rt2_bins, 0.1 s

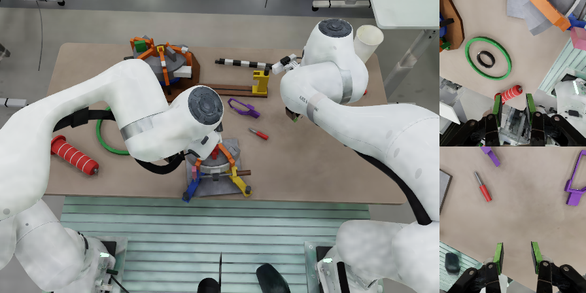R 392 -237 152, 0 -1 -100, 66 -75 1, 40. L 253 151 228, 25 38 -89, -91 -23 -35, 40. Camera -150 0 1036, 44 0 -90, 2 -100 1

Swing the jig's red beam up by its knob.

0 129 117 139 128 127 120 130 125 117 130 140 130 100 129
